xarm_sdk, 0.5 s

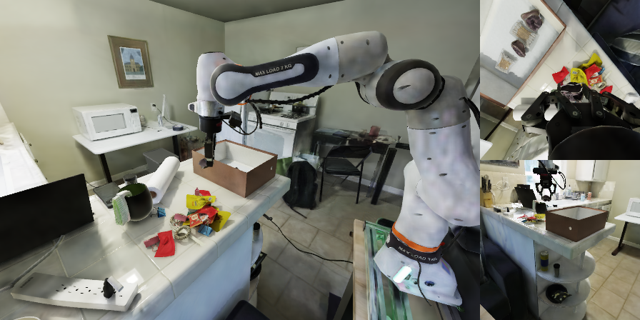R 668 188 177, 4 3 -100, -54 84 1, 55. Camera 262 676 471, 45 -79 -42, -86 -51 2
arm.set_servo_cartesian([667.9, 188.4, 177.3, 179.6, 3.1, -147.5])
arm.set_gripper_position(533)

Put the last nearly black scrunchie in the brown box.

arm.set_servo_cartesian([651.2, 129.6, 179.4, 180.0, 2.5, -145.2])
arm.set_gripper_position(143)
